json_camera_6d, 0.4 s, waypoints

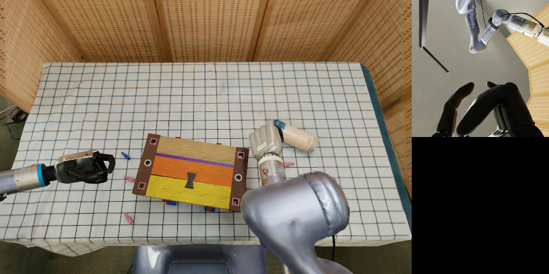R 189 36 721, 17 39 91, -27 -86 42, 21, tips -21 100 106, -40 120 134, -40 85 90, -52 87 72, -66 87 59. L -241 89 572, 77 -4 -64, 57 -40 72, 21, tips 15 97 108, 39 117 135, 33 85 81, 45 87 64, 61 89 53. Camera 850, -1 -38 -93
{"right": {"position": [0.189, 0.036, 0.721], "rotation": [-0.947, 0.320, 0.039, -0.275, -0.865, 0.420], "gripper": 0.021, "thumb": [-0.021, 0.100, 0.106], "index": [-0.040, 0.120, 0.134], "middle": [-0.040, 0.085, 0.090], "ring": [-0.052, 0.087, 0.072], "little": [-0.066, 0.087, 0.059]}, "left": {"position": [-0.241, 0.089, 0.572], "rotation": [0.278, 0.917, 0.286, 0.574, -0.397, 0.716], "gripper": 0.021, "thumb": [0.015, 0.097, 0.108], "index": [0.039, 0.117, 0.135], "middle": [0.033, 0.085, 0.081], "ring": [0.045, 0.087, 0.064], "little": [0.061, 0.089, 0.053]}}

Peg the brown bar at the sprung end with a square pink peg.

{"right": {"position": [0.281, 0.083, 0.827], "rotation": [-0.889, 0.313, 0.334, -0.165, -0.900, 0.403], "gripper": 0.028, "thumb": [-0.020, 0.100, 0.106], "index": [-0.040, 0.120, 0.134], "middle": [-0.040, 0.085, 0.090], "ring": [-0.052, 0.087, 0.072], "little": [-0.066, 0.087, 0.059]}, "left": {"position": [-0.247, 0.078, 0.563], "rotation": [0.294, 0.662, 0.689, 0.519, -0.716, 0.467], "gripper": 0.028, "thumb": [0.015, 0.097, 0.107], "index": [0.039, 0.117, 0.135], "middle": [0.033, 0.085, 0.081], "ring": [0.045, 0.087, 0.064], "little": [0.061, 0.089, 0.053]}}
